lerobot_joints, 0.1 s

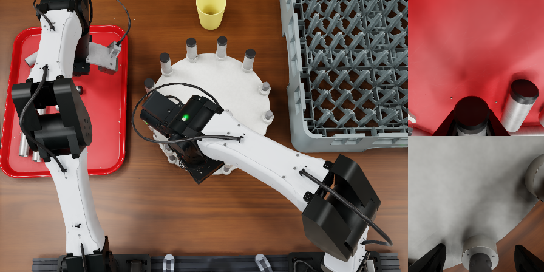R joints 53 113 93 -70 1 106, 222 48 116, -1 0 -100, -80 -59 1, 56. L joints 6 144 127 -72 -17 95, 480 349 44, -3 29 -96, -100 -1 3, 22. Camera 27 36 915, 30 -1 -95, -1 -100 0
{"right_j1.pos": 53.4, "right_j2.pos": 112.8, "right_j3.pos": 93.2, "right_j4.pos": -70.4, "right_j5.pos": 0.5, "right_j6.pos": 105.8, "right_grip.pos": 60, "left_j1.pos": 6.1, "left_j2.pos": 144.2, "left_j3.pos": 126.7, "left_j4.pos": -72.1, "left_j5.pos": -16.8, "left_j6.pos": 95.1, "left_grip.pos": 24}

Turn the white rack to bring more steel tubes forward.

{"right_j1.pos": 53.4, "right_j2.pos": 112.8, "right_j3.pos": 93.2, "right_j4.pos": -70.4, "right_j5.pos": 0.6, "right_j6.pos": 105.8, "right_grip.pos": 60, "left_j1.pos": 6.6, "left_j2.pos": 145.3, "left_j3.pos": 126.4, "left_j4.pos": -70.2, "left_j5.pos": -18.0, "left_j6.pos": 95.4, "left_grip.pos": 10}
